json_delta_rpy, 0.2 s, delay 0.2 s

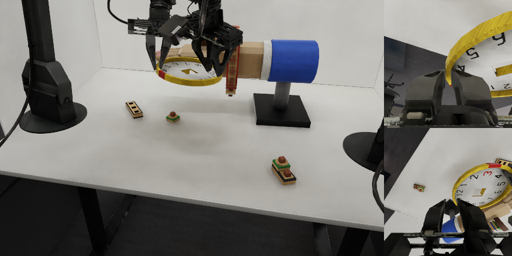R 211 14 238, 18 -6 -98, 66 75 8, 27. L 244 158 224, -50 -7 -86, 33 -94 -11, 6. Camera -451 -73 476, 84 17 -52, 20 -98 0

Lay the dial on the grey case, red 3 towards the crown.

{"right": {"position": {"x": 0.2, "y": -0.6, "z": 0.2}, "grip": 0.42}, "left": {"position": {"x": -0.9, "y": 0.3, "z": 0.6}, "rotation": {"roll": 0.0, "pitch": -0.1, "yaw": -0.2}, "grip": 0.00}}
